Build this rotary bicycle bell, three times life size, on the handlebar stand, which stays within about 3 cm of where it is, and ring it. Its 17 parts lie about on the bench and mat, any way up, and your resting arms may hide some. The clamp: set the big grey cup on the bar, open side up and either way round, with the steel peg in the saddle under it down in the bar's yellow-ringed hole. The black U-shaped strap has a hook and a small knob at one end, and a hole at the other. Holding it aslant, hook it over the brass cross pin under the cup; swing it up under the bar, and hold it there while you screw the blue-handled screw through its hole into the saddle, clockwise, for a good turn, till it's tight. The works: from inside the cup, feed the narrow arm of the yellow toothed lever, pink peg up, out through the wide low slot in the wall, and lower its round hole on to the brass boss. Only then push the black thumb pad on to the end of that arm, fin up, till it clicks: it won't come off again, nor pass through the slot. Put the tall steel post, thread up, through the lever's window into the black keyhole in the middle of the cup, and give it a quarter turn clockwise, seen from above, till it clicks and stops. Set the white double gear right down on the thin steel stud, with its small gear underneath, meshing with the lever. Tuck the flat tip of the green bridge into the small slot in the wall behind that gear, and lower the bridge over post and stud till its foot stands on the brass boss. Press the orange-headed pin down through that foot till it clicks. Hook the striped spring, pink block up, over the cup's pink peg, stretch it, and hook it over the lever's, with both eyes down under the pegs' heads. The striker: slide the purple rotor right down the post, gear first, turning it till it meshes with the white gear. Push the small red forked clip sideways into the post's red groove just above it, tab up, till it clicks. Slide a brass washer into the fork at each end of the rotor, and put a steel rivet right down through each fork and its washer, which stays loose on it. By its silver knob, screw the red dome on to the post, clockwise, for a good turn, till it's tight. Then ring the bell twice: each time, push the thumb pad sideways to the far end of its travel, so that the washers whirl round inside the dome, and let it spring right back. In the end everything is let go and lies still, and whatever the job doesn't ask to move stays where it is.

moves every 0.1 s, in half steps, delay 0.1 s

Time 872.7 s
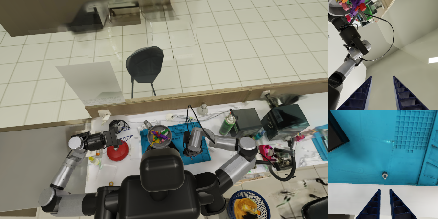C560 R540818337500600499597500523022e595727319 L450740351595507532474455586038e368737266

R516516480483500496508
R516516484486500495500
R511510488491500496500
R511510488491502496500
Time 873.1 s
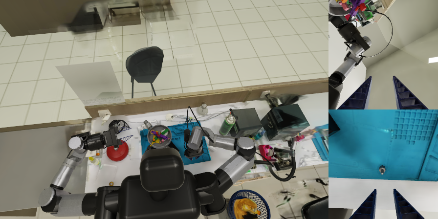C560 R543821334502599489597500523030e594729320 L450740351595507532474455586038e368737266

R509510487489500498500
R511512488489500498500
R511510488492502497500
R510510490492502497500
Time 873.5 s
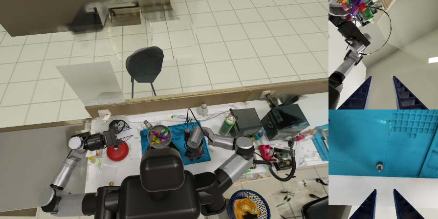C560 R544823331504598483597500523030e593730321 L450740351595507532474455586038e368737266

R508508488492500497500
R507508490492500497500
R506508492494500498500
R505504496
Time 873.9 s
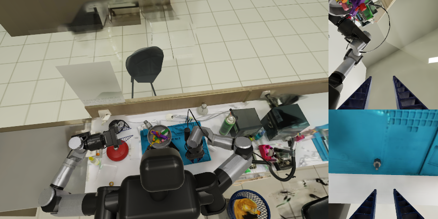C560 R546824329505597478597500523030e593731321 L450740351595507532474455586038e368737266

R503504495
R503506495
R503508495497500501500
R502508497
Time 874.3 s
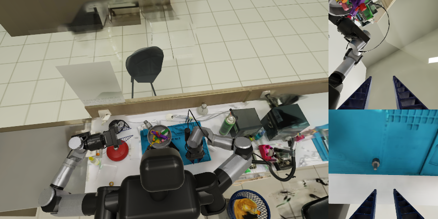C560 R546825329505597477597500523030e593732321 L450740351595507532474455586038e368737266

R502508497
R502508497
R502508497
R502508497498500499500
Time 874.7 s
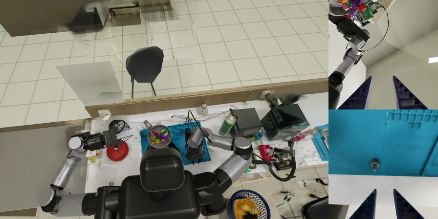C560 R546827328505597476597500523030e593733321 L450740351595507532474455586038e368737266

R502508497
R502508497
R502508497
R502508497
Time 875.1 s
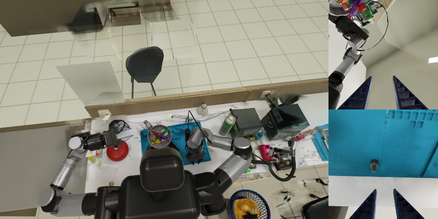C560 R546828328505597476597500523030e592733321 L450740351595507532474455586038e368737266

R501504498
hold
hold
hold
R503500499498500499470
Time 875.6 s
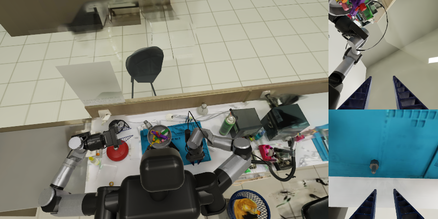C560 R547828327506597476597500523023e592734321 L450740351595507532474455586038e368737266

R503500499498500499470
R500500500500500500484
hold
hold
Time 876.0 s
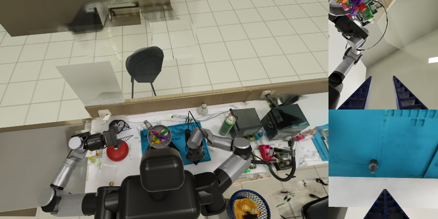C560 R547828327506597475597500523000e593732321 L450740351595507532474455586038e368737266

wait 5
R491480516506500502500e504488501
R479444541523500506500e513464499
R473432547527500506500e515456496
R484462523514498505500e508476498
R495490504
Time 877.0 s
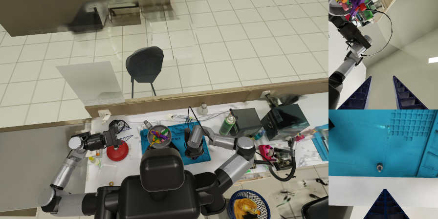C560 R543819334502599488597500523000e594728320 L450740351595507532474455586038e368737266

hold
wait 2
R494498508507500500500e502498497
R484494523521500505500e507494493
R479492524523500506500e510492490
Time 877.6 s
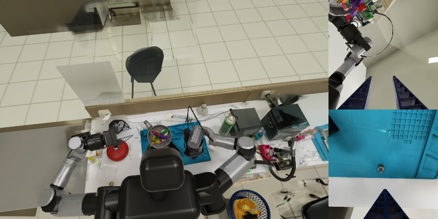C560 R541818337501600497597500522000e595727320 L450740351595507532474455586038e368737266

R487496508509500504500e506496495
R496500499
hold
hold
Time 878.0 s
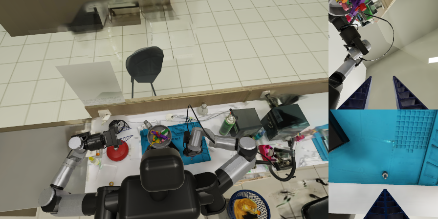C560 R540818338500600500597500522000e595726319 L450740351595507532474455586038e368737266

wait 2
R500500500500500500523
R500500500500500500523
R500500500500500500517
hold
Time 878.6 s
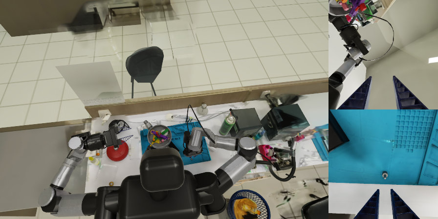C560 R540818338500600500597501522023e595727319 L450740351595507532474455586038e368737266

hold
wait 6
R500522500e497512501
R502566501e492536502
R503578495496500499500e488544499
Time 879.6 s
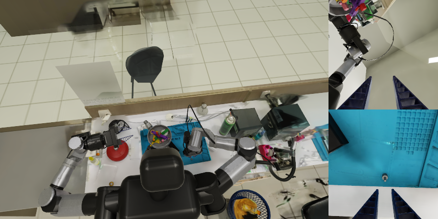C560 R540823339499600501597501523023e595729319 L450740351595507532474455586038e368737266

R506544492e493524500
R501510498
hold
hold
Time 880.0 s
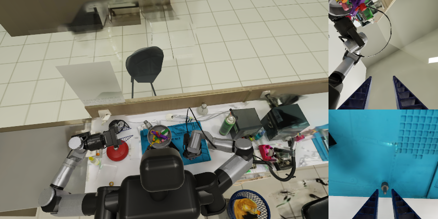C560 R540829337500600498597501522023e594733319 L450740351595507532474455586038e368737266

hold
R500500500500500500477
R500500500500500500477
R500500500500500500489
hold
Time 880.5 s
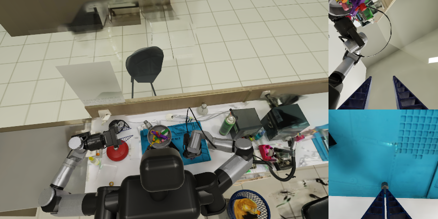C560 R540829337500600498597501522005e594731319 L450740351595507532474455586038e368737266

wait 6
R499478502e506486499
R501422498e514454497
R507358490504496498496e524418490
R516324472506490495496e528398480
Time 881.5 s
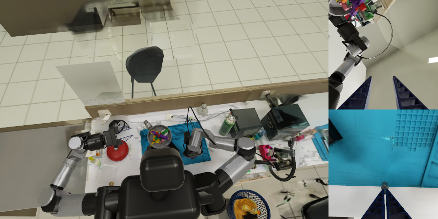C560 R542809334501600498597499523005e597721317 L450740351595507532474455586038e368737266

R531330451505486489496e526398469
R541364448506484485496e519416465
R533416462506488487496e511446474
R513468485503494495496e506478487
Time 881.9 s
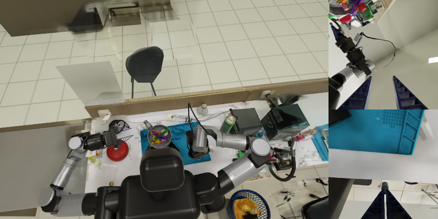C560 R549786326510600501595490531005e600708313 L450740351595507532474455586038e368737266

R502494497
hold
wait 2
R490500500498500503496e498502503
R463500501492500512496e494510513
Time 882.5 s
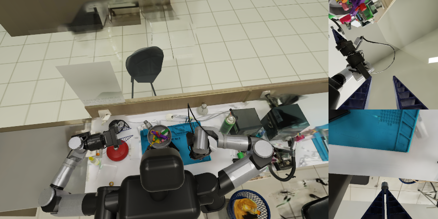C560 R548785325509600500595491531005e600707313 L450740351595507532474455586038e368737266

R425496500486500524496e485522526
R386488500477502537496e478532536
R355472500469504549496e471542543
R329450506467506560496e461550546
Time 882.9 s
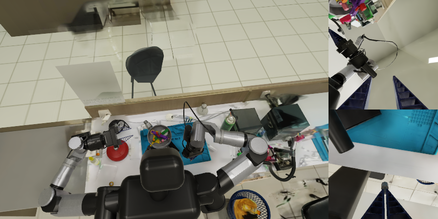C560 R521781324478596480592527529005e594714320 L450740351595507532474455586038e368737266

R312422512463506569496e456556547
R308394522461510575496e450560545
R317366537459514578496e444562539
R337346551459518578496e443562534
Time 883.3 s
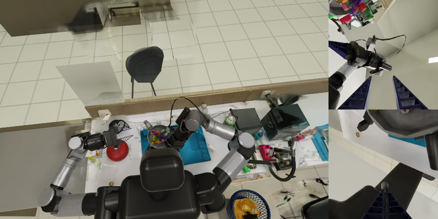C560 R487761327437567461568572512005e586724328 L450740351595507532474455586038e368737266

R365340570458522576496e442558528
R395346583460522569496e444554522
R425366592464522560496e448548515
R453390587469522549496e457540509
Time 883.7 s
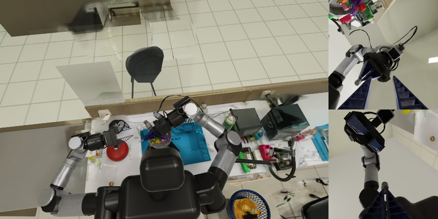C560 R463729342409515460524595481005e575735333 L450740351595507532474455586038e368737266

R475422572475518536496e469530503
R488456545485510521496e482518502
R496486519494504508496e492508502
R501496506
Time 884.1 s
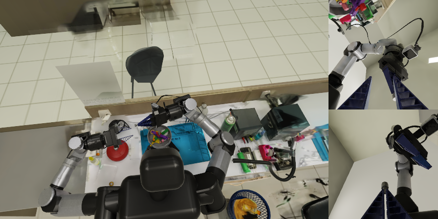C560 R460718352406494468505595468005e569740334 L450740351595507532474455586038e368737266

hold
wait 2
R500546510e495522494
R499632519e482560480
R497660515e481570475
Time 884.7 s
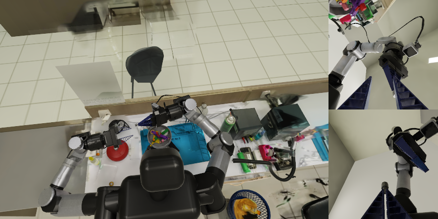C560 R460733354406494468504595469005e568744333 L450740351595507532474455586038e368737266

R498590506494502498496e491538484
R500518500
hold
hold
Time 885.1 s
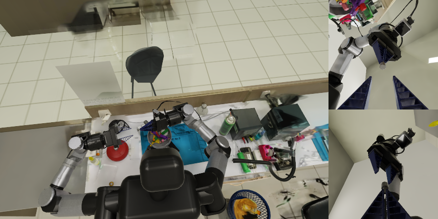C560 R459740354405493468504594468005e566749331 L450740351595507532474455586038e368737266

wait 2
L511502505500500500493
L520504509498500499493
L523502509
L520502506
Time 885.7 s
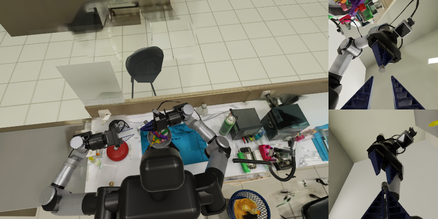C560 R460740354405493468504594468005e566749331 L453740352595507532474456586032e369738268

L515502506
L514500505
L514500505
L514500505
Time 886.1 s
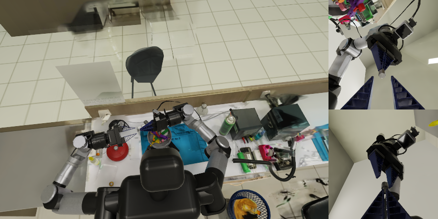C560 R460740354405493468504594468005e566749331 L456741353595507532474456586031e369739269

L514500505
L512498503
L507498500
hold
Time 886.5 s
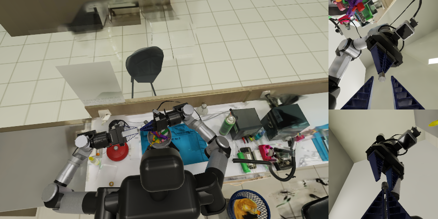C560 R460740354405493468504594468005e566749331 L457741354595507532474456586031e370739270

hold
hold
hold
L502500501500500500469
L500500500500500500469
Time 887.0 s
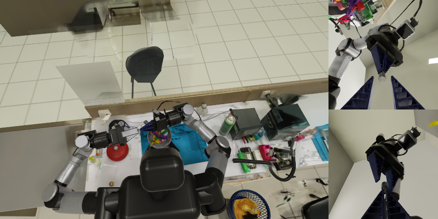C560 R460740354405493468504594468005e566749331 L457741354595507532474456586015e370739270

L500500500500500500483
L500500500500500500489
L500500500500500500489
L500498500500500500489
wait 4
R500500500500500500514
R500500500500500500514
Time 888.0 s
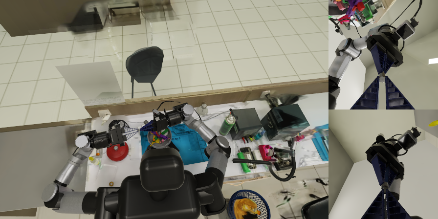C560 R460740354405493468504594468012e566749331 L458741354595507532474456586012e370739270

R500500500500500500511
hold
hold
hold
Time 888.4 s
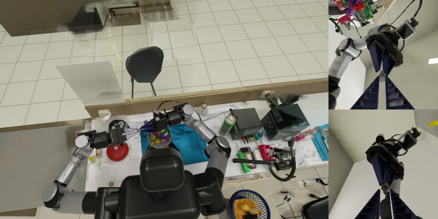C560 R460740354405494468505594468018e568748331 L458741354595507532474456586012e369739270

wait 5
R520502506501502496500e513494499
R555508516501502491500e533484494
R564508520501502491500e536482493
R534504514e519490496
R508500503
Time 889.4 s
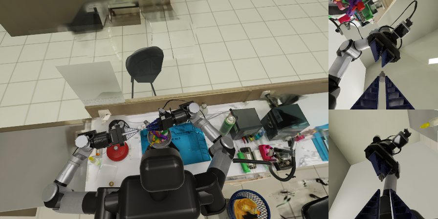C560 R469741357405499469509594468018e571747330 L458741354595507532474456586012e369739270

hold
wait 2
R502504497501498496500e504496501
R511518488502496482500e515480503
R522534479507494466500e528460505
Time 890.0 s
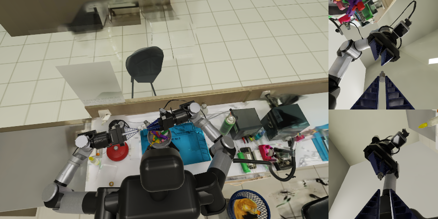C560 R470745355406508468518593469018e575742330 L458741354595507532474456586012e369739270

R537548477509496451500e539442503
R554560478512498440500e546430500
R572566486514504434500e548422494
R588566495513510431500e549420485
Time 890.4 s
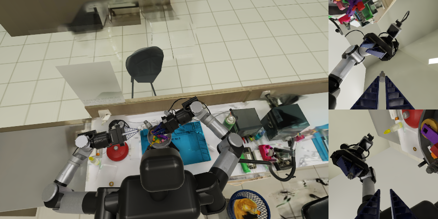C560 R483758353418550472557578474018e583730329 L458741354595507532474456586012e369739270

R600558503514516434500e546420478
R601546508513518441500e541428475
R591534512513518453500e532440474
R573522511511516466500e526454476
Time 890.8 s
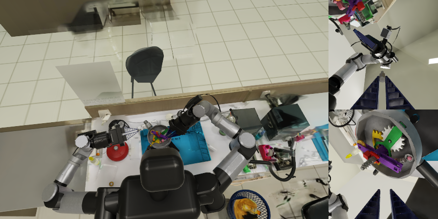C560 R501767355439578486578555470018e590718325 L458741354595507532474456586012e369739270

R546510507506510480500e515472486
R517502504503504492500e503490495
hold
hold
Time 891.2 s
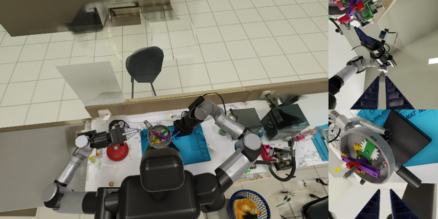C560 R507768356446584491581549468018e593714323 L458741354595507532474456586012e369739270

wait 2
R508514496498500492500e498500503
R530552489498502472500e490500510
R558590482498506450500e481500516
R579602484503508439500e476500520
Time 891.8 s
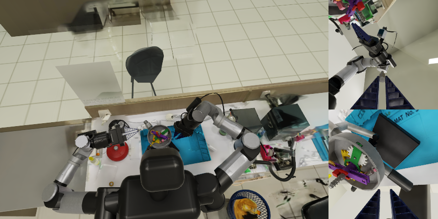C560 R514779354463593492588532465018e591714325 L458741354595507532474456586012e369739270

R587588494509508438500e476500520
R577564504512508447500e478498519
R550536505510504468500e485498511
R519512501505500486500e495498504
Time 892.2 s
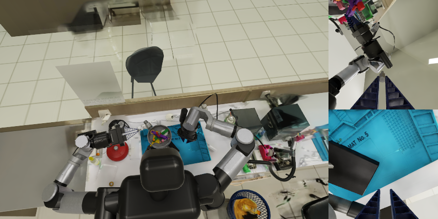C560 R529793355499600500592501460018e587713328 L458741354595507532474456586012e369739270

hold
hold
hold
hold
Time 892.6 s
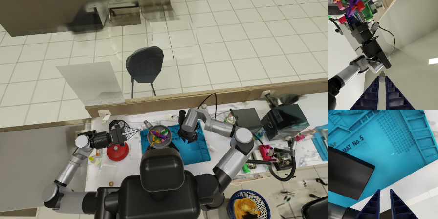C560 R529793355500600500592500460018e586713328 L458741354594509532475457587012e369735272

L507510507494500515490
L514518512489500531490
L519516511488500538490
L520518509487500537490
L520518509487500537490
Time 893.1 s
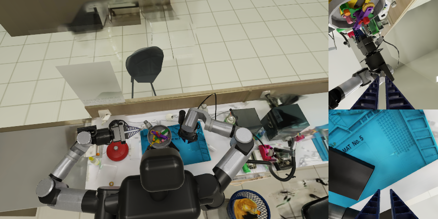C560 R529793355500600500592500460018e586713328 L460744357589532531483460590012e368725277

L520518509488500538490
L520516509488500538490
L519518508487502537490
L520516509487502537490
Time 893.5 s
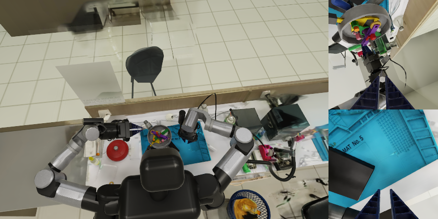C560 R529793355500600500592500460018e586713328 L463749359577559527492467594012e371714287

L518516512487500537490
L518516512488500538490
L518516512488500538490
L518516512487502537490
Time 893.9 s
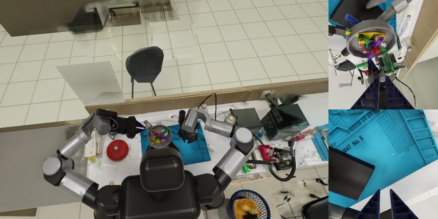C560 R529793355500600500592500460018e586713328 L467752361557580520499476597012e380710301

L517516514487500537490
L516516516487498537490
L517516514487500537490
L514518515487500537490
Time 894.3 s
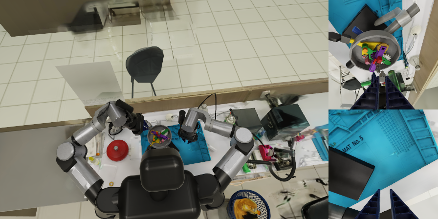C560 R529793355500600500592500460018e586713328 L470757364530595510505488599012e398705316

L514518515487498537490
L513528516487498537490
L513536513488498535490
L506526509493498522490
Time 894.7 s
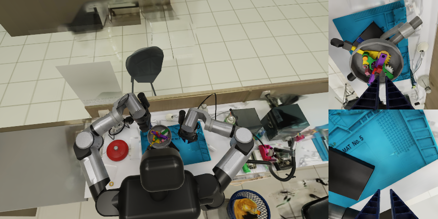C560 R529793355500600500592500460018e586713328 L473762366507600501505498600012e413701324

L501522506497498508490e524488504
L498524503e506490499
L497526501
L498522499501502503490
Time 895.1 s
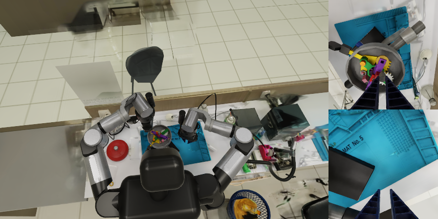C560 R529793355500600500592500460018e586713328 L473766367505600501505499600012e418701326

L498520499
L501518498
L501518498
L498518499
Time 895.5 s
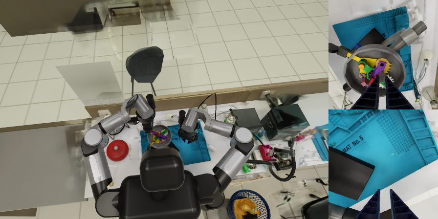C560 R529793355500600500592500460018e586713328 L473768367505600501505498600012e418702326

L498518499498500503490e506498502
L501512498e507494500
hold
hold
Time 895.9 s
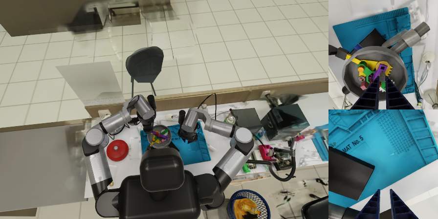C560 R529793355500600500592500460018e586713328 L473770367503600500505499600012e418702326

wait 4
L500506500
L502512501
L500514500501500503490
L498510499
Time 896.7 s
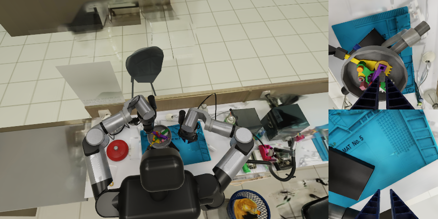C560 R529793355500600500592500460018e586713328 L474772367502600501505499600012e419702326

L498504499
hold
hold
L500506500
L500508500
